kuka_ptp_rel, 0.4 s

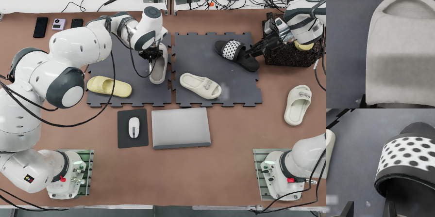R joints -10 28 8 -113 48 122 -92, 577 -416 115, -6 69 -72, 80 -39 -45, 45. L joints -34 43 -3 -85 9 125 -47, 569 115 85, 2 10 -99, 5 -99 -10, 7. Camera -44 24 1036, 32 2 -95, 0 -100 -2

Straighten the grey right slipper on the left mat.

R: GRIP(45.4)
L: PTP_REL {A1 -0.29, A2 0.07, A3 0.29, A4 0.08, A5 -0.10, A6 -0.06, A7 0.03}
L: GRIP(0.0)
